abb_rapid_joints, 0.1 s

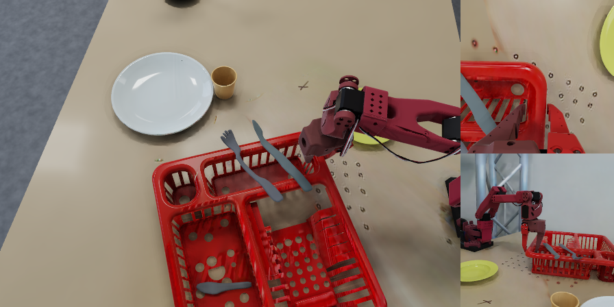R joints 8 41 -46 92 -149, 257 -51 62, 3 -2 -100, -94 -34 -2, 23. Camera 380 212 568, 3 -45 -89, -100 -7 0
MoveAbsJ [7.9,40.6,-45.9,92.2,-149.1], vmax, fine, tool0;
g_MoveTo 23.3;

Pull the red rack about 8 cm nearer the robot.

MoveAbsJ [8.9,28.7,-25.9,84.0,-147.9], vmax, fine, tool0;
g_MoveTo 0.0;
